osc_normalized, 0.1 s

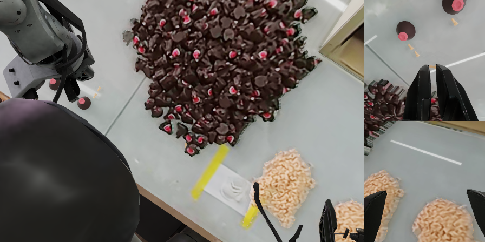R 242 -265 86, 72 35 -60, 40 -91 -5, 82. L 177 181 41, 9 -8 -99, 47 88 -3, 7. Camera 120 -48 693, 13 10 -99, 60 -80 0

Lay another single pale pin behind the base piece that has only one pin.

[0.000, 0.000, 0.000, 0.000, 0.000, 0.000, -1.00, -0.006, 0.023, -0.003, 0.009, 0.016, 0.038, 0.95]
